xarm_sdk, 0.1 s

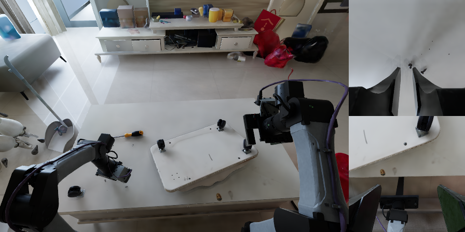R 273 -357 296, 44 -1 -90, -1 -100 1, 87. L 298 265 24, -5 -16 -99, -92 39 -2, 18. Camera -47 -39 800, 68 -2 -73, -5 -100 -1
right.set_servo_cartesian([272.9, -357.2, 295.6, 179.4, -26.1, -0.1])
right.set_gripper_position(850)
left.set_servo_cartesian([297.8, 265.5, 24.2, -179.1, -9.6, -113.0])
left.set_gripper_position(180)

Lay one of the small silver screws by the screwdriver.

right.set_servo_cartesian([272.7, -357.0, 295.8, 179.4, -26.1, -0.1])
left.set_servo_cartesian([292.8, 268.5, 9.4, -180.4, -10.1, -112.8])
left.set_gripper_position(174)
